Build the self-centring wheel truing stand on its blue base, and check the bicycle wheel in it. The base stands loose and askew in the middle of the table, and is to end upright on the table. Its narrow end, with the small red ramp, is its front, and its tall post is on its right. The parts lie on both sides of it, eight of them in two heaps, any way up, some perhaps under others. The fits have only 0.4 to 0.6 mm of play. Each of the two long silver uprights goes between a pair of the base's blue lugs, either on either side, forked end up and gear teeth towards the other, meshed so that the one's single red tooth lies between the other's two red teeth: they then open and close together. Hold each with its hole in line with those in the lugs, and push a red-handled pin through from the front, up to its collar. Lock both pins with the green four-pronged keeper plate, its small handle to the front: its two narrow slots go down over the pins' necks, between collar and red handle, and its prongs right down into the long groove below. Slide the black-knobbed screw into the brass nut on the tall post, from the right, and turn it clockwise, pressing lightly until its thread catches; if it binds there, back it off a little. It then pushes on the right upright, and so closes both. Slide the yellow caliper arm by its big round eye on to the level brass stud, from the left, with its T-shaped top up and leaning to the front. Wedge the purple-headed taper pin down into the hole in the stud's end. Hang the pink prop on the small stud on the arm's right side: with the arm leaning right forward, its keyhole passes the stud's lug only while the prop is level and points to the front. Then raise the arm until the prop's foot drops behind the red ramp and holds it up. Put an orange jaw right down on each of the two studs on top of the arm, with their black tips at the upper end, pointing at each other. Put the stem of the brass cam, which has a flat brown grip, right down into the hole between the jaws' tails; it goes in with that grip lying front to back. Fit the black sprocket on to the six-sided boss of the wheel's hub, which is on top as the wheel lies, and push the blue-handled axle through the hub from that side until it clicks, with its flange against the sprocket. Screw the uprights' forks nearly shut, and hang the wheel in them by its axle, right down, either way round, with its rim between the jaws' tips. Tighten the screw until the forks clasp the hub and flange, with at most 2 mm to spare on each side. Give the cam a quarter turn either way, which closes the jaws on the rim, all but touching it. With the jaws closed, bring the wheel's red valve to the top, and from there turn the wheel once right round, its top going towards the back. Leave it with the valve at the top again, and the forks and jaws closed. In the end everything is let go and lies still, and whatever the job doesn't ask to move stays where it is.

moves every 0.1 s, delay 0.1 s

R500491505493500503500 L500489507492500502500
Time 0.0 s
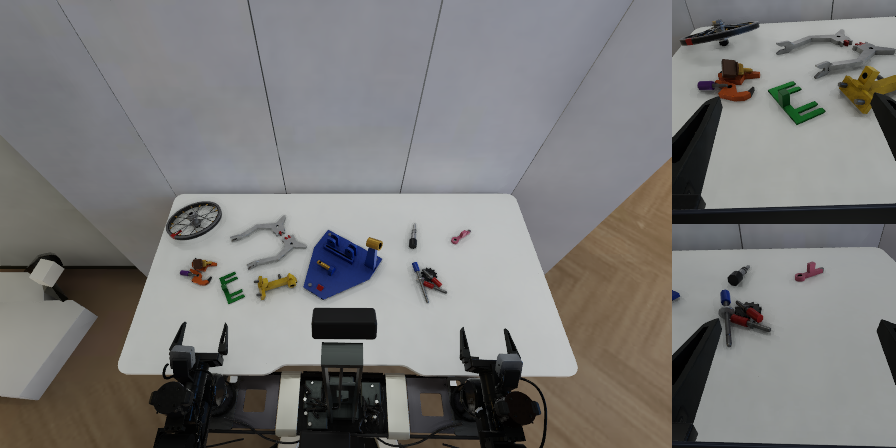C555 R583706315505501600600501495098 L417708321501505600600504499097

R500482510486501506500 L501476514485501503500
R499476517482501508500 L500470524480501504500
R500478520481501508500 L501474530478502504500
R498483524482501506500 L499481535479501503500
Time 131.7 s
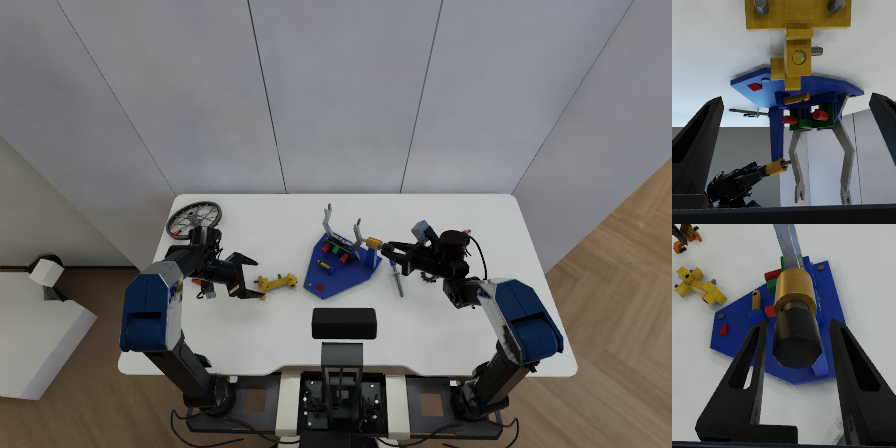C555 R529701369420529553558510581040 L444720356562576519472499596095

R500499499543484473500
R500499500542485474500
R500499500542485474500
R500499500543485473500
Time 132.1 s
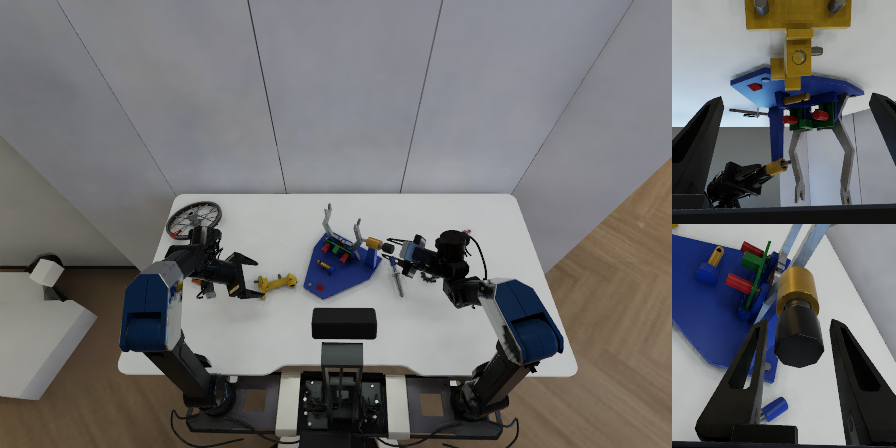C555 R529701369420529553533447579040 L444720356562576519472499596095

R500499499543485473500
R500500499542485473500
R501500499542485473500
R501500499542484473500
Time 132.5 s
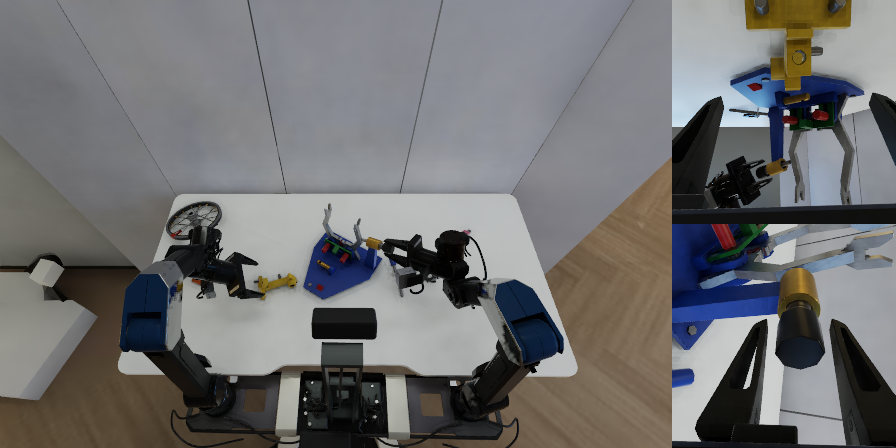C555 R529701369420529553481405524040 L444720356562576519472499596095

R501500500524491485500
R501499500506498497500
hold
hold
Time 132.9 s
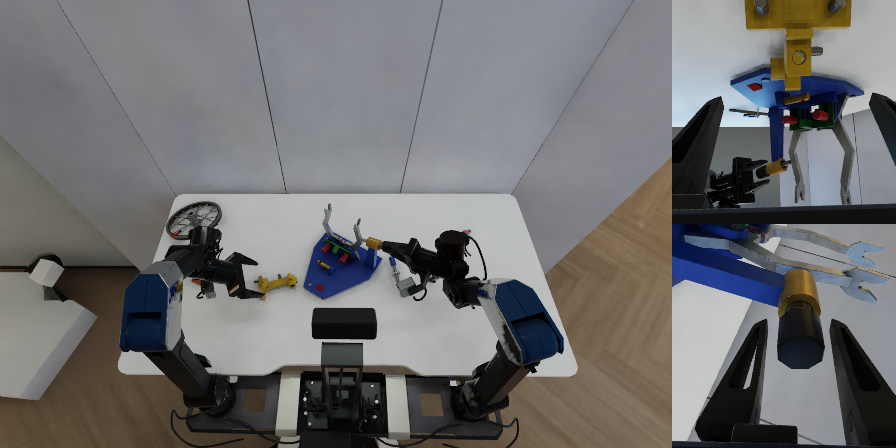C555 R529701369420529553467406502040 L444720356562576519472499596095

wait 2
R501500499501500499500
R502499499502499498500
R501499499502499498460
R501500500501500499460
R500500500500500500474
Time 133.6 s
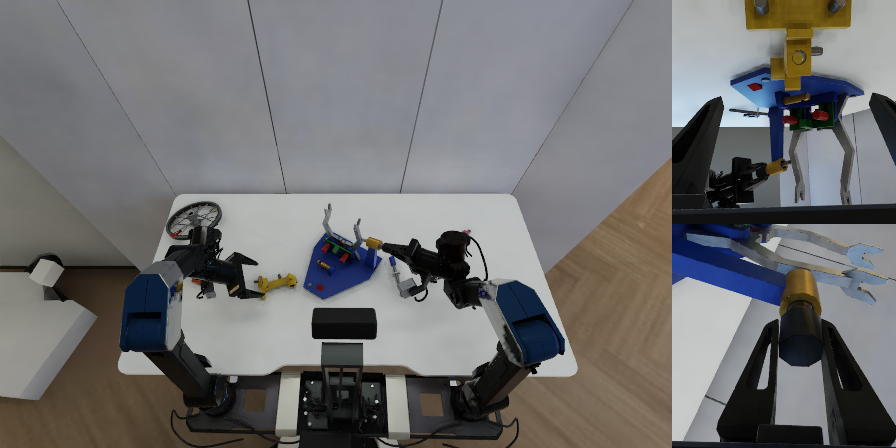C555 R529701369420529552466406500024 L444720356562576519472499596095

R500499500500500500477
R500499501501500500477
R500500500500500500477
R500500500482507511490
R499500501465513522490
R499500500460515526490
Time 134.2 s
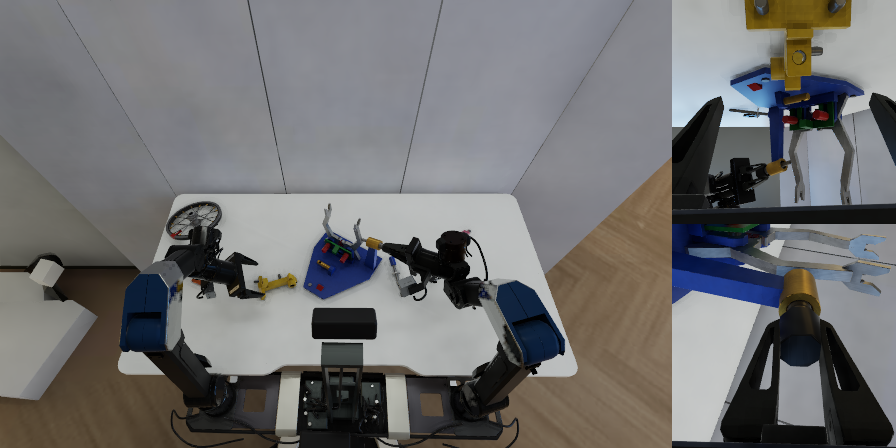C555 R529701369420529553483405527024 L444720356562576519472499596095

R499500501460515526490
R499501501459515526490
R499500501460515526490
R499500501460515525490
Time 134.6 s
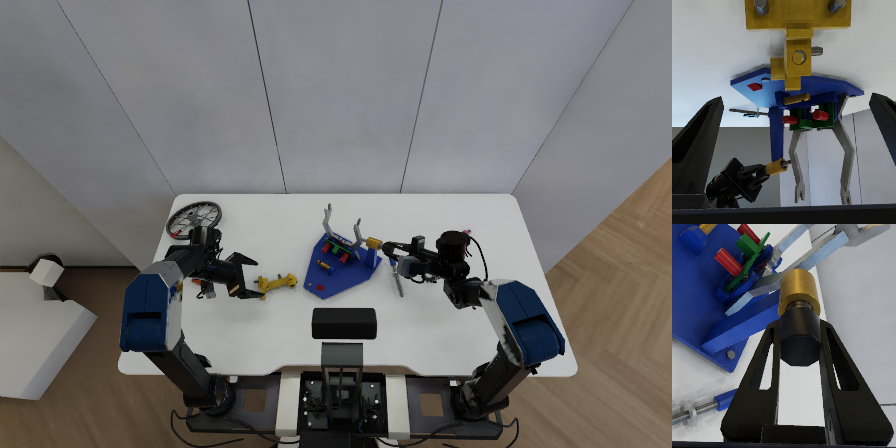C555 R529700369420529553528440575024 L444720356562576519472499596095

R499500501460515525490
R499501501459515526490
R499501501459515526490
R499501501459514526490
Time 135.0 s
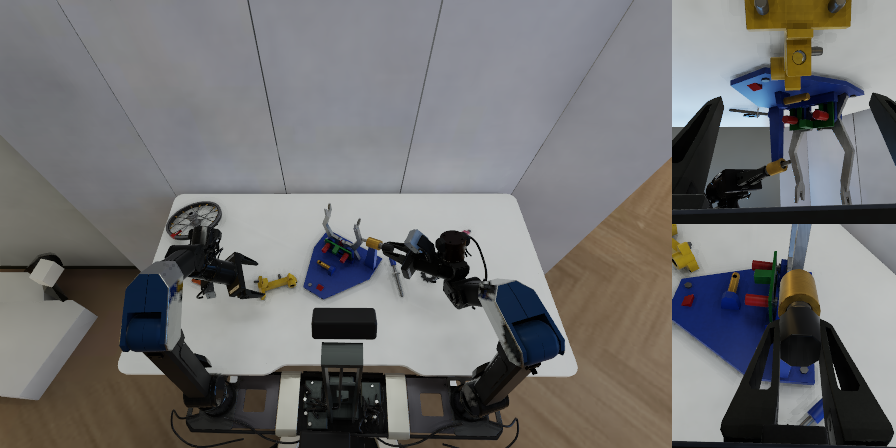C555 R529700369420529553557507582024 L444720356562576519472499596095

R499501501459514526490
R499501501459515526490
R499501501459515526490
R499501501459515526490
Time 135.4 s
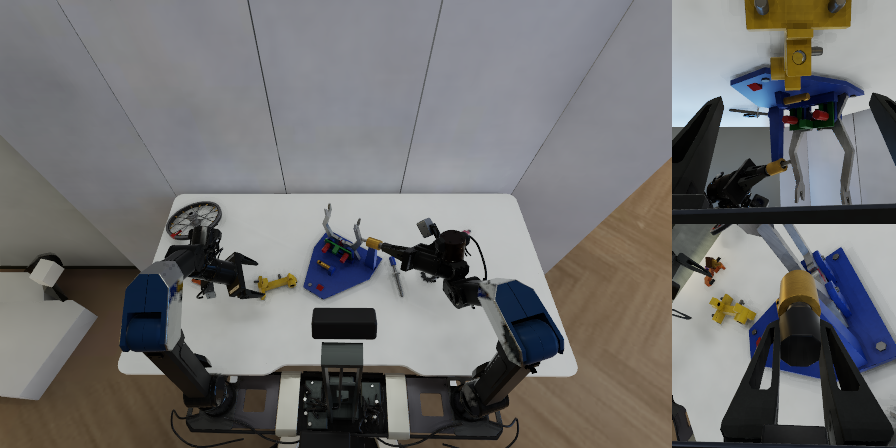C555 R529700369420529553555571544024 L444720356562576519472499596095

R498501501459514526490
R498501500459514526490
R499501501460515526490
R499501501460515526490
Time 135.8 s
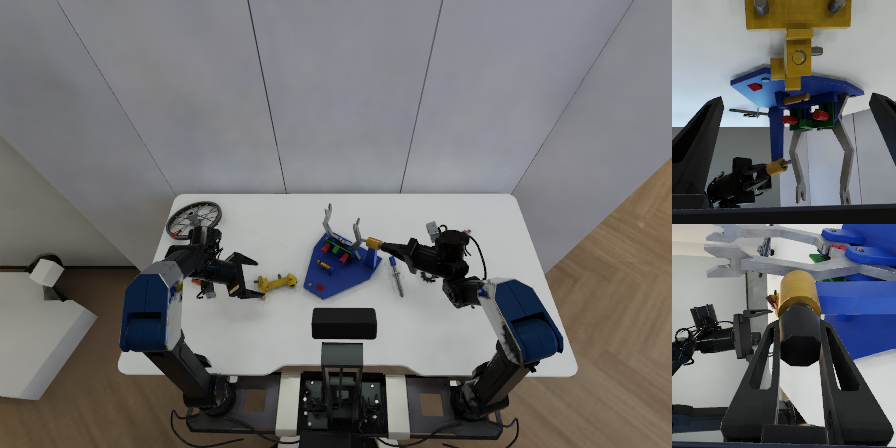C555 R529701369420529552523596482024 L444720356562576519472499596095

R498500501460515526490
R498500501460515526490
R498500501460514526490
R499500501459514526490
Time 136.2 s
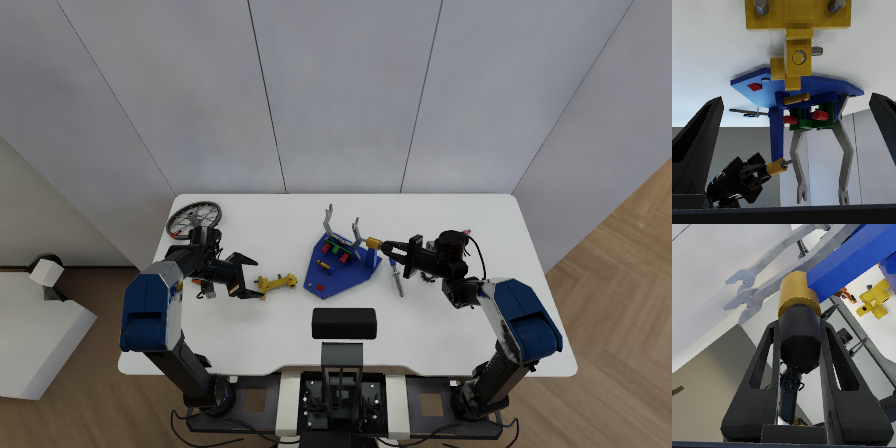C555 R529701370420529553478568430024 L444720356562576519472499596095

R499501501459514526490
R499500501477508515490
R499500500495502503490
hold
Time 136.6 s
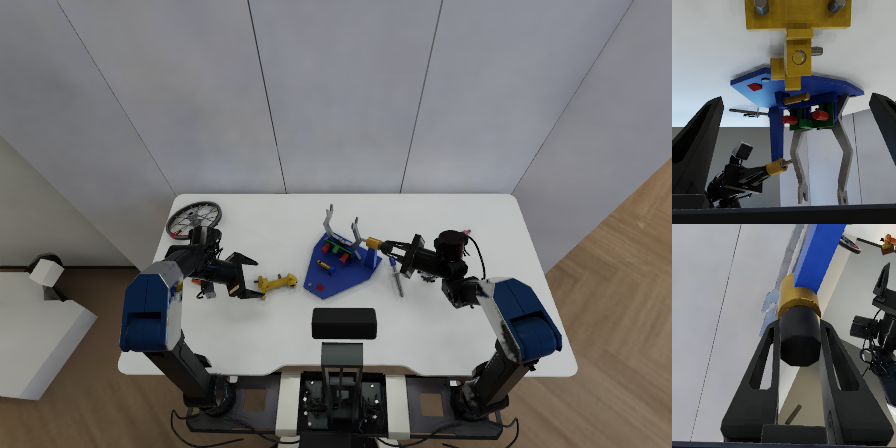C555 R528701370420529553457533416024 L444720356562576519472499596095

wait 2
R500500500
R500501500500500500517
R500500500500500500517
R500500500499500500515
hold
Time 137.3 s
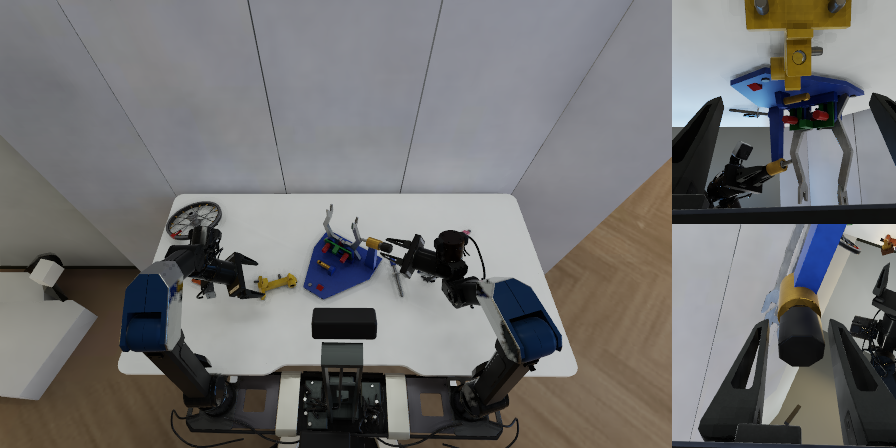C555 R528701370420529553457533416039 L444720356562576519472499596095

hold
hold
hold
R505498497
R510497494
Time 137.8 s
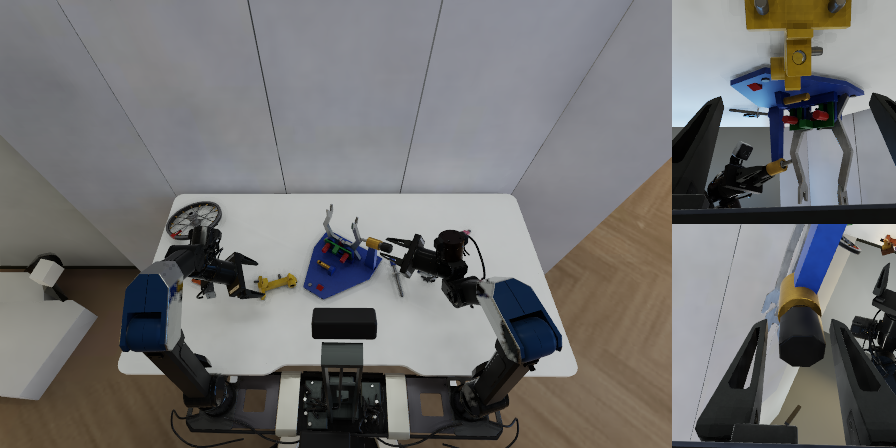C555 R529701370420529552457533416040 L444720356562576519472499596095

R512495493
R509497495
R507498496
R507499496
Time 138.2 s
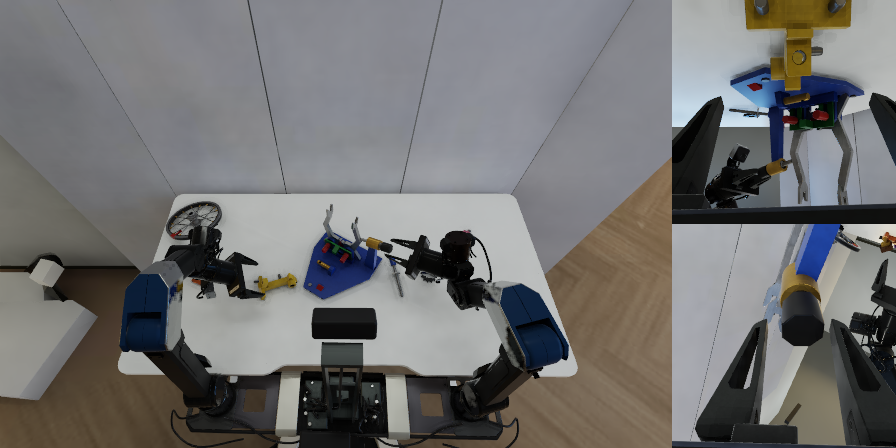C555 R532700368420529552457533416040 L444720356562576519472499596095

R508498495
R508498495
R508498495
R506499497
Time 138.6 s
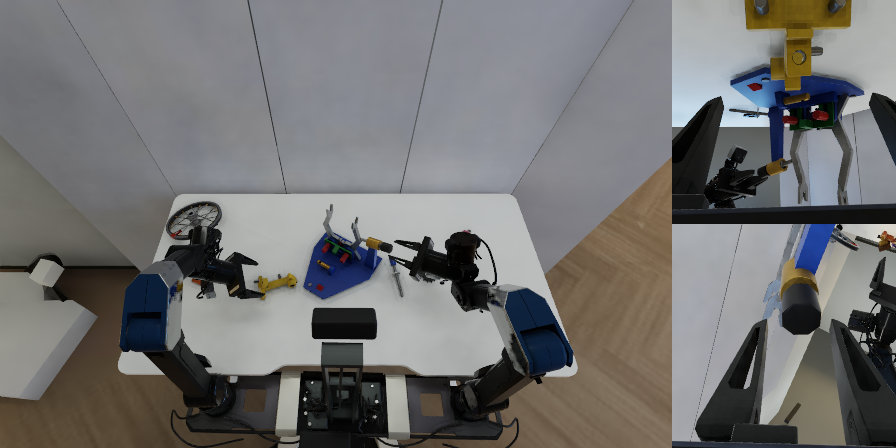C555 R534699366420529552457533416040 L444720356562576519472499596095

R503500498
hold
hold
hold
R513506506496504498540 L502503501500500500460
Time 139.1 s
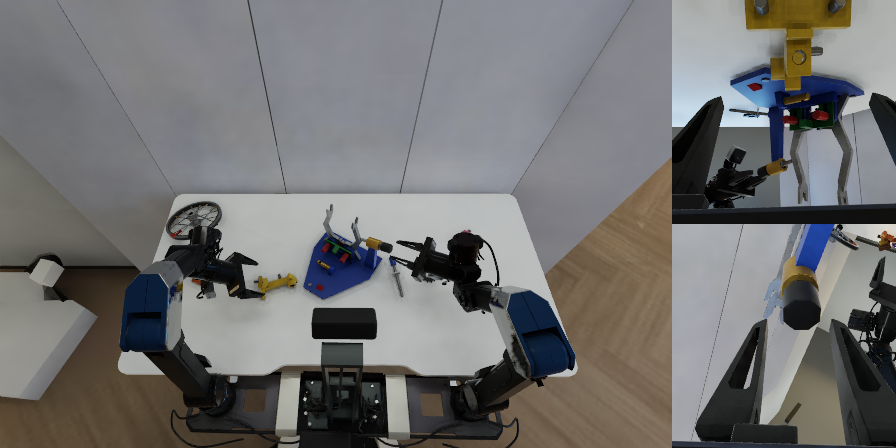C555 R535699366420529553457533416040 L444720356562576519472499596095

R526511514492507497540 L503505501500500500460
R531511519491509496540 L503507501499500500460
R532512521491510496524 L503508500499501500467
R532513521490510496512 L504508500499501500479
